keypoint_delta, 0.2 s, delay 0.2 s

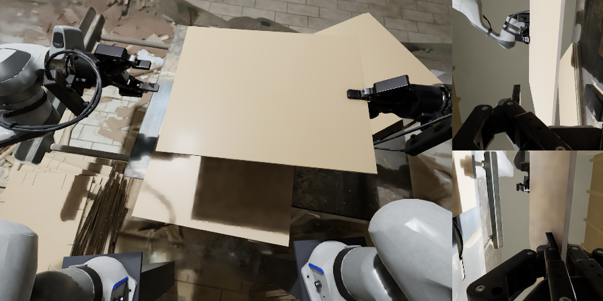R 292 421 308, -99 2 11, -2 -100 1, 7. L -155 432 357, 99 0 -12, 0 100 -1, 70. Camera 676, 3 92 38, 100 -3 0

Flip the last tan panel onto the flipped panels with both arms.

R500496500499489499500502499 L500500500500496500500505500
